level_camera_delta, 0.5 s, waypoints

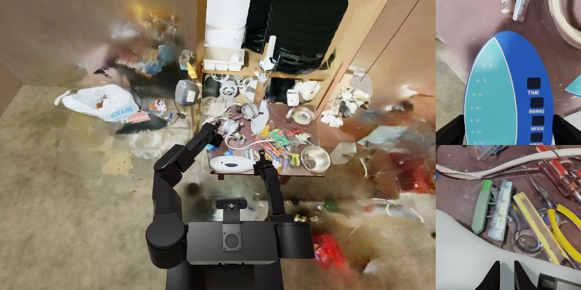R 234 1177 594, -17 68 71, 97 0 23, 11. L -19 1167 710, 7 99 9, 90 -2 -43, 71. Camera 1233, 1 86 52, 100 -1 0

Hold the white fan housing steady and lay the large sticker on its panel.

R500513496496500500499 L525475468503541500496
